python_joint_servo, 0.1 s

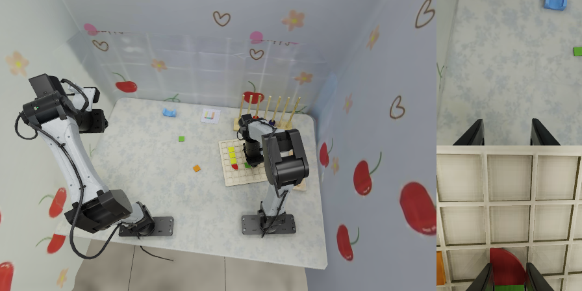R joints 11 100 56 -52 7 94, 259 -199 22, -7 -15 -99, -99 -14 9, 24. L joints 30 78 101 -85 14 26, 260 331 325, 51 1 -86, 1 -100 -1, 34. Camera -168 -46 914, 50 0 -87, -1 -100 -1
right.servo_j([0.200, 1.749, 0.985, -0.913, 0.130, 1.635])
right.gripper.move(0.024)
left.servo_j([0.515, 1.355, 1.756, -1.490, 0.243, 0.449])
left.gripper.move(0.034)

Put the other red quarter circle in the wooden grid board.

right.servo_j([0.202, 1.749, 0.990, -0.912, 0.135, 1.634])
right.gripper.move(0.018)
left.gripper.move(0.033)
